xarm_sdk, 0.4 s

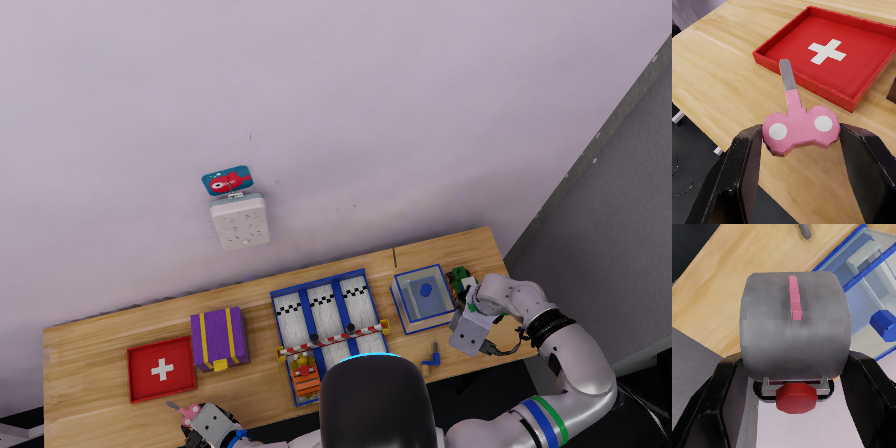R 273 -223 154, 14 0 -99, 51 86 7, 50. L 125 305 56, 50 75 -43, 78 -61 -16, 44. Camera -32 31 1159, 44 -1 -90, -5 -100 -1
right.set_servo_cartesian([273.4, -222.7, 154.3, 176.0, 6.7, 148.8])
right.set_gripper_position(534)
left.set_servo_cartesian([125.2, 304.7, 55.6, -159.3, -62.7, 33.3])
left.set_gripper_position(467)

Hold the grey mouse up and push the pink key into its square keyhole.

right.set_servo_cartesian([290.5, -176.5, 172.8, 172.0, -2.1, 130.2])
right.set_gripper_position(85)
left.set_servo_cartesian([137.4, 268.6, 76.4, -141.1, -60.2, -0.7])
left.set_gripper_position(0)
